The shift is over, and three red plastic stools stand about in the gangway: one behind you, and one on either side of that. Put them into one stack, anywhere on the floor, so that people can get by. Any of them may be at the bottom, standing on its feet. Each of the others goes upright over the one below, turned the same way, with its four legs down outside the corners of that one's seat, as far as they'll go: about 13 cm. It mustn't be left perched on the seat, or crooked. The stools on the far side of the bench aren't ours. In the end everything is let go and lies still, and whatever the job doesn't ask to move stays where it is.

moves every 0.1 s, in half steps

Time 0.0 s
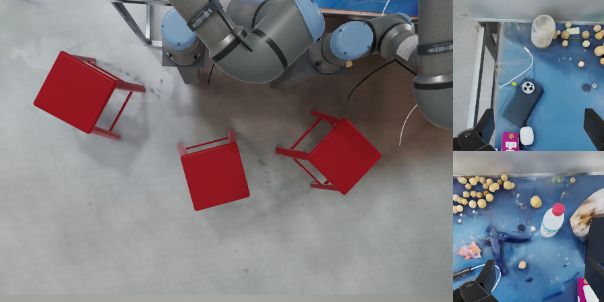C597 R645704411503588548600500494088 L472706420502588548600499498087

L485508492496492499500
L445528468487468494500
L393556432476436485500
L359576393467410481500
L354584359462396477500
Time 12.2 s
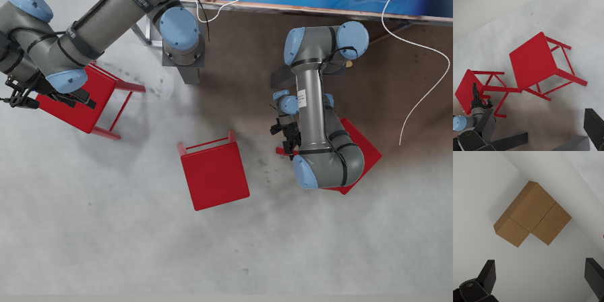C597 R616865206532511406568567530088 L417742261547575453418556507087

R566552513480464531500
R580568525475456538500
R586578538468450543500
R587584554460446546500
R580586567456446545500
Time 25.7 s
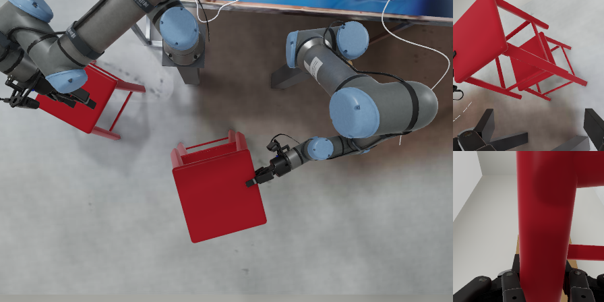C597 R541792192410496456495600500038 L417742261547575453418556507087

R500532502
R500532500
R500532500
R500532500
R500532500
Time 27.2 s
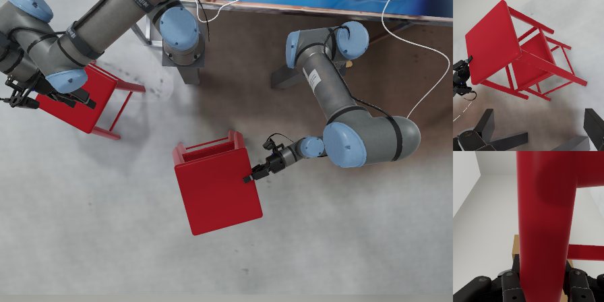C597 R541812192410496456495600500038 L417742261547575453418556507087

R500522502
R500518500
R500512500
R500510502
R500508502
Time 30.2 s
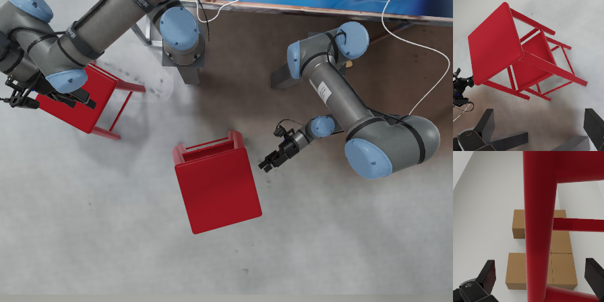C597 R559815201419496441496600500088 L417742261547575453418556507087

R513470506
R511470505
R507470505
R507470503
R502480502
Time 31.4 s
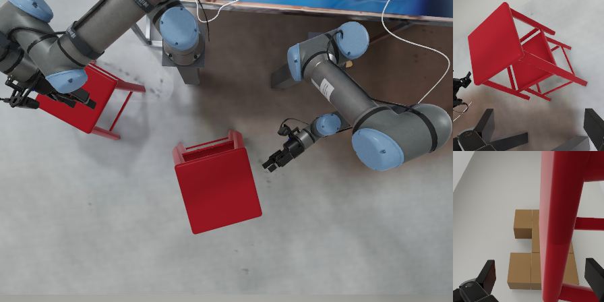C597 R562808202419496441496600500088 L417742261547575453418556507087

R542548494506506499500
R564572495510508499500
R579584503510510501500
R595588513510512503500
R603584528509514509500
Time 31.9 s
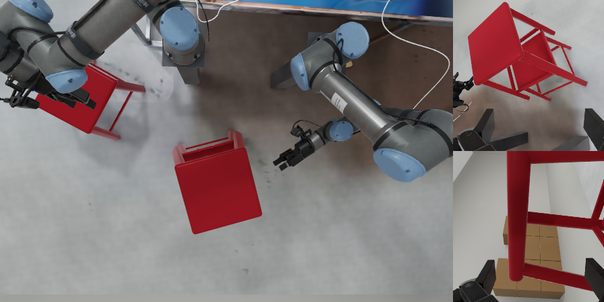C597 R578825203415500447495600508088 L417742261547575453418556507087

R609574541506514515500
R609560553501514520500
R606544562495512523500
R597530567492510525500
R586518566490506526500
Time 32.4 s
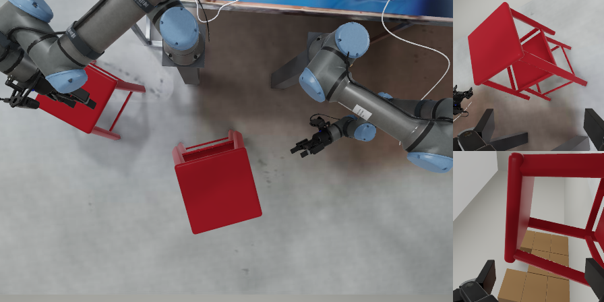C597 R602837216412485456479597508088 L417742261547575453418556507087

R573512560489504522500
R555506549488502518500
R533502532492502511500
R514500514497500505500
R505500503
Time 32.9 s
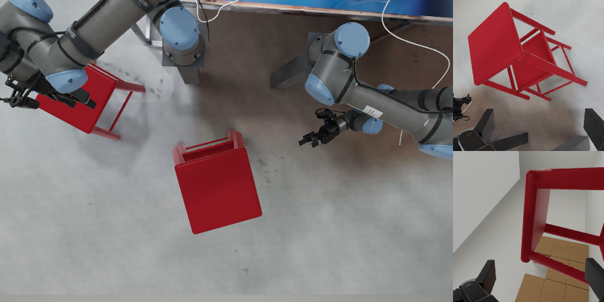C597 R612838224413473459469595502088 L417742261547575453418556507087

hold
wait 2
L500508500502498500500
L496530499508492501500
L489564495516484502500
L483600494523476505500
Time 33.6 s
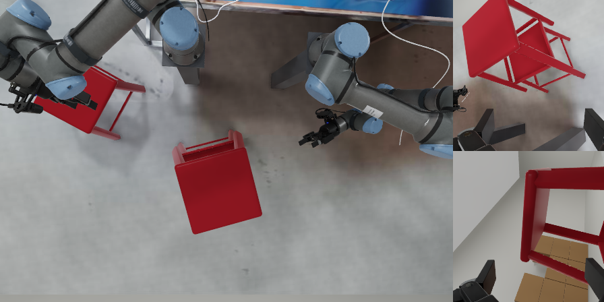C597 R612838224413473458469595502088 L416749261549578462417555506087

L481630495529466506500
L482656499536456509500
L482676505542446508500
L482692513544438510500
L481700521548430509500
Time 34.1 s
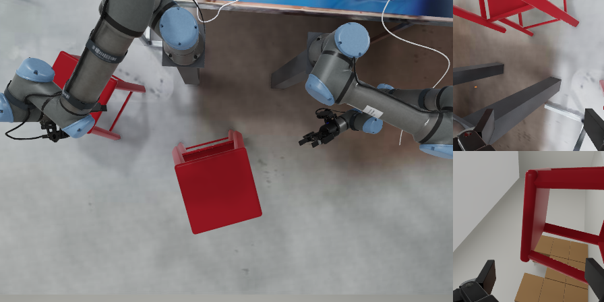C597 R612838224413473458469595502088 L411788262550586508415550488087

L480702529550422509500
L477700538551416507500
L474692542551410505500
L470684545553406502500
L466670543555404502500
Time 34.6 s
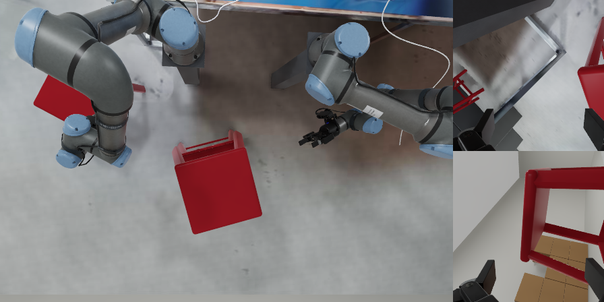C597 R612838224413473458469595502088 L406832271518571568433559455087

L461654540555404500500
L458638532554404498500
L457624524554408496500
L460610514552412497500
L463596507550418495500
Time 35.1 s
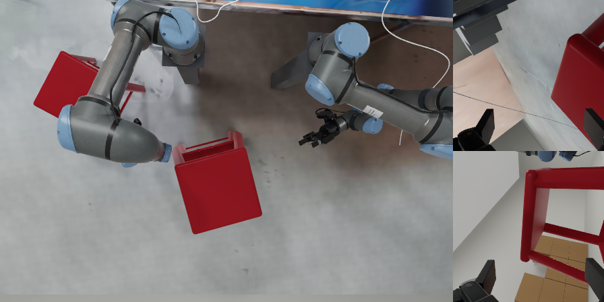C597 R612838224413473458469595502088 L396862278459537583472582450087

L469584498546424495500
L475572495542434496500
L481560493536444497500
L485546494530454498500
L489534494522466499500
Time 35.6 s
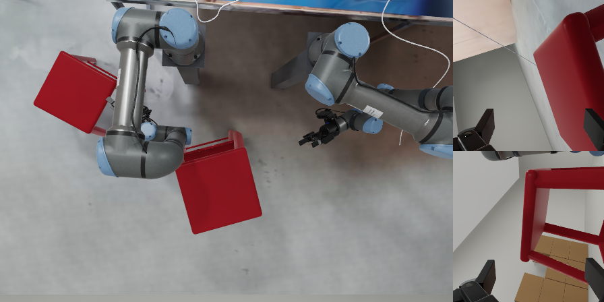C597 R612838224413473458469595502088 L391876277424516563495595469087

L495522495514480500500
L498510498506492499500
hold
hold
hold
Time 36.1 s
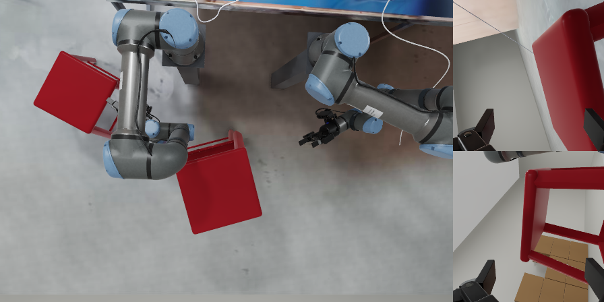C597 R612838224413473458469595502088 L390878276420514559497596472087

hold
L497508494504492501500
L491534483517472504500
L488566469531450506500
L489590463541436504500
L495590466539438503500
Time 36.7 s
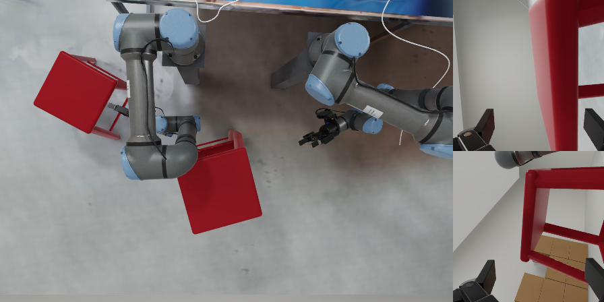C597 R612838224413473458469595502088 L388890271406503533500600491087

L501568478529454502500
L501534492514478502500
L500510500504494501500
hold
hold
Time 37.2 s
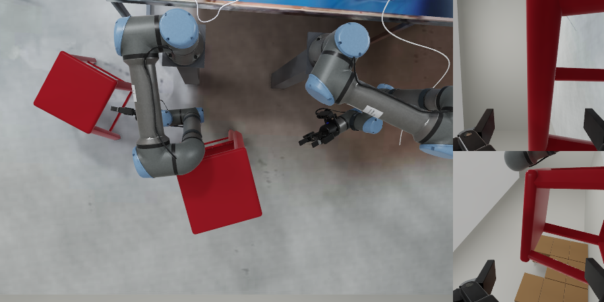C597 R612838224413473458469595502088 L388896269402500518500600500087

hold
L489500506500504500500
L477500509500510500500
L469500510500514500500
L469500509498514500500
L471500508498512500500
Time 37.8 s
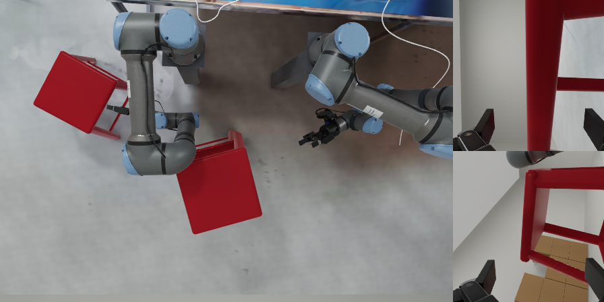C597 R612838224413473458469595502088 L383897271403500526500600500087

L469500510500512500500
L471500510500512498500
L469498510500514498500
L471498510498514500500
L469498510500514500500
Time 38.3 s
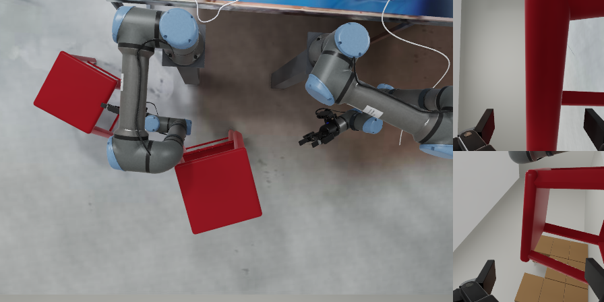C597 R612838224413473458469595502088 L376897274407500536500600500087

L481500507500508500500
L483498507500506500489
L482500505500504500489
L481500507500504500489
L480500505500502500490
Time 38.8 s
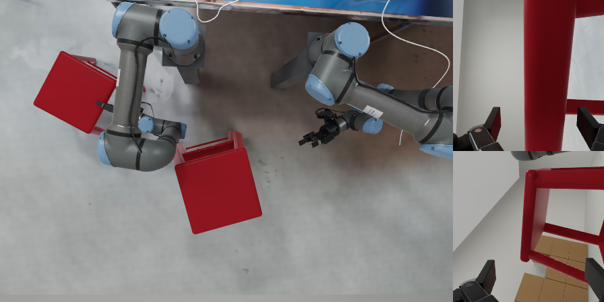C597 R612838224413473458469595502088 L372897276408500540500600501076

L482498505498502500491
L481498507498500500491
L486498502
L492498501500500500460
L498498500500502500460
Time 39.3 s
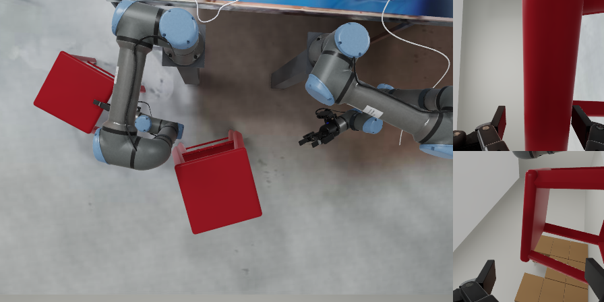C597 R612838224413473458469595502088 L369897277408500540500600500060

L500498498500500500460
L500498498500500500460
L500500498500500500462
L500500500500500500463
L500500500500500500463
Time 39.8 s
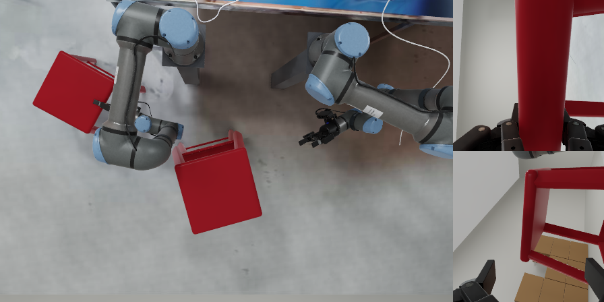C597 R612838224413473458469595502088 L369897277408500540500600500037

L500500500500500500463
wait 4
L500492500
L500486500
L500476500
L500474500
L500470500
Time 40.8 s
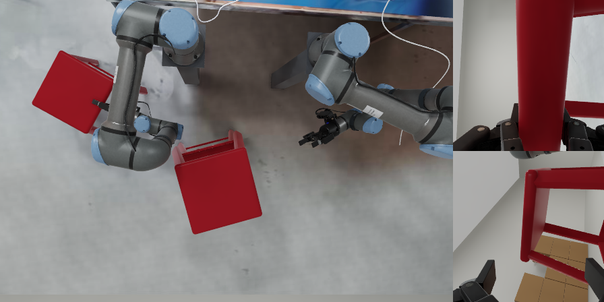C597 R612838224413473458469595502088 L369893277408500540500600500037

L500468500
L500480500
L500490500
hold
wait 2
L491482491500502500490
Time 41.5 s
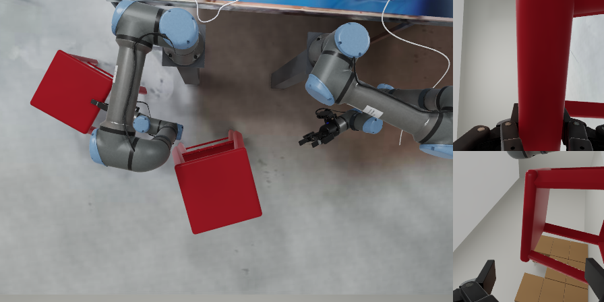C597 R612838224413473458469595502088 L369889277409500540500600500037

L467432470500508500490
L436368451498516500490
L416322447498520502490
L416318466498520502490
L439366484498514500490
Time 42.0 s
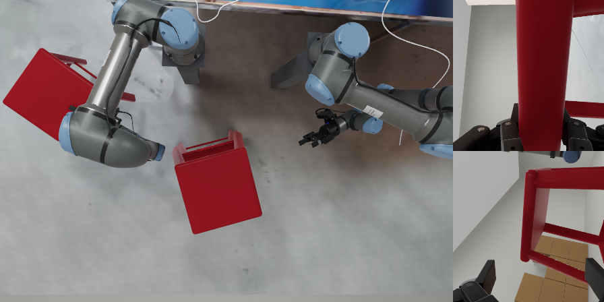C597 R612838224413473458469595502088 L355858268414500551499600499037

L471434496498506500490
L492484501
hold
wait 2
L501500494
L500490474
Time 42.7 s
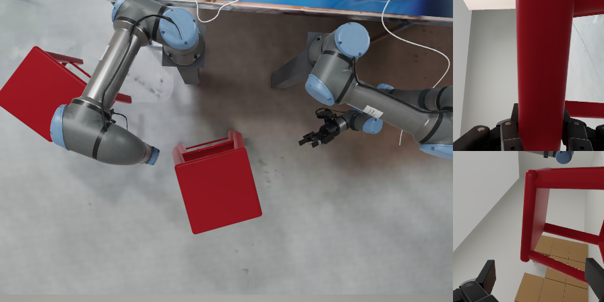C597 R612838224413473458469595502088 L352852267415500553499600499037

L502472445
L504452413
L510432385
L517412366
L529390348
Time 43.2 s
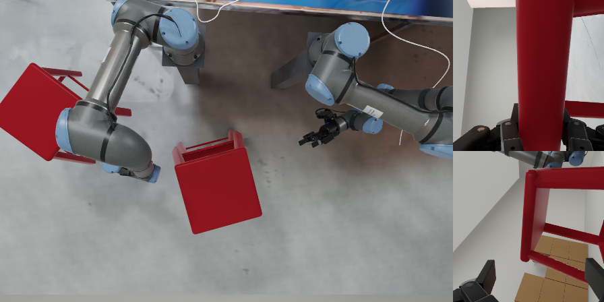C597 R612838224413473458469595502088 L354839245415500553499600499037

L539368339
L553344333
L567320337502498500490
L583300345
L597282357
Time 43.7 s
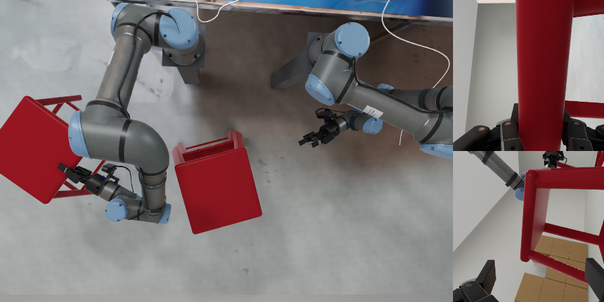C597 R612838224413473458469595502088 L369800208415499552499600500037

L607268375
L615258399
L618254424
L620256448
L617262473502498498490
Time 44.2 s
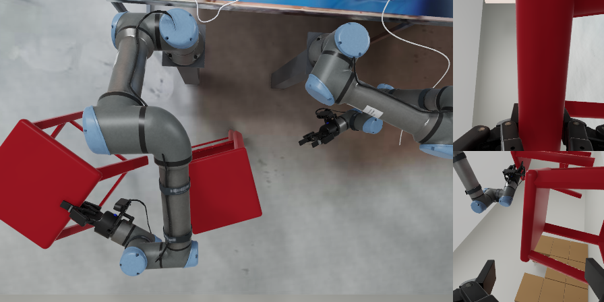C597 R612838224413473458469595502088 L395746188415499552499600500037

L608274495
L597292512
L584314524
L571342530
L557370532
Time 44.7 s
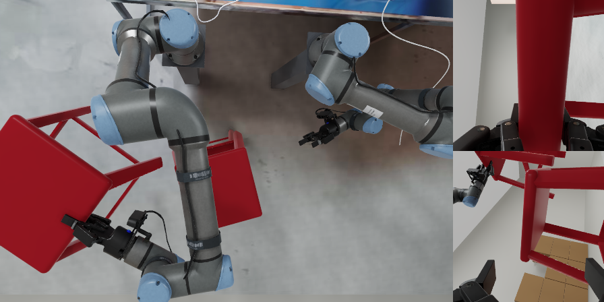C597 R612838224413473458469595502088 L415703192414500551500600501037

L540406527
L525440519
L511474508
L505490503
L502496502
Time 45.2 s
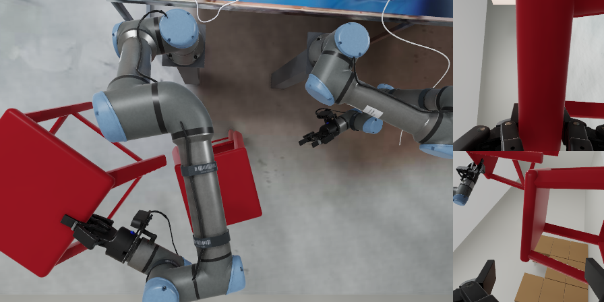C597 R612838224413473458469595502088 L419693195414500551500600501037

L500496502
L500496502
L500496502
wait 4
L515500492500496500490
L559500473500486502490
L622498448500472502490
L684498431500460502490
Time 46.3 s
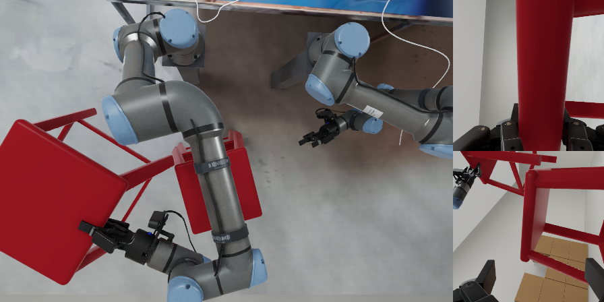C597 R612838224413473458469595502088 L433692189409499541499600501037

L734496428502450502490
L774496440500442502490
L799498461501438504490
L808500490500438502490
L796498520501440504490
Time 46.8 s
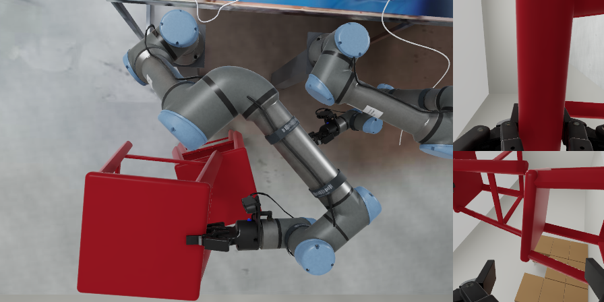C597 R612838224413473458469595502088 L498691180400497496497600501037

L773500542500444502490
L728500554501452504490
L675502552500462502490
L608502537500476502490
L547502516500490500490
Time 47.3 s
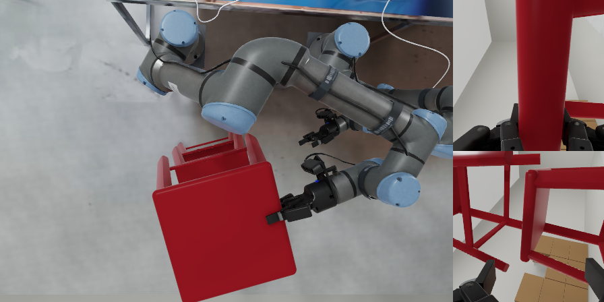C597 R612838224413473458469595502088 L540691190406496465496600500037

L510502503
hold
hold
hold
hold
hold
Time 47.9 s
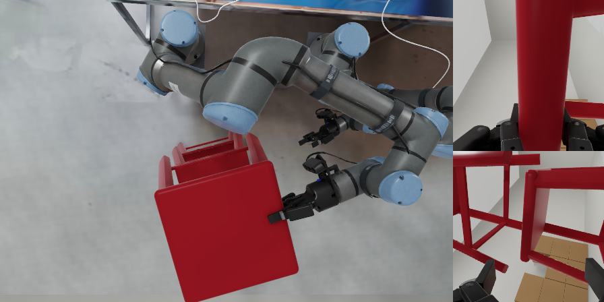C597 R612838224413473458469595502088 L541691190406496465496600500037

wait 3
L500512500
L502522500
L502530498
L502528498
L502530498
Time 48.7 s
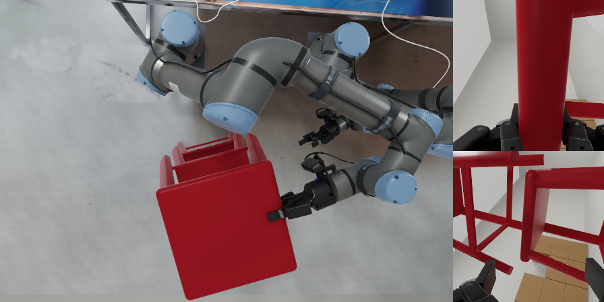C597 R612838224413473458469595502088 L541696190406496465496600500037

L502530498
L502530498
L502530498
L500530498
L500530500
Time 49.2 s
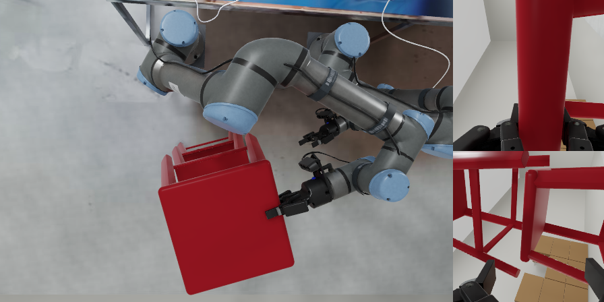C597 R612838224413473458469595502088 L541703190406496465496600500037

L500530500
L500530500
L500530500
L500530500
L500528500
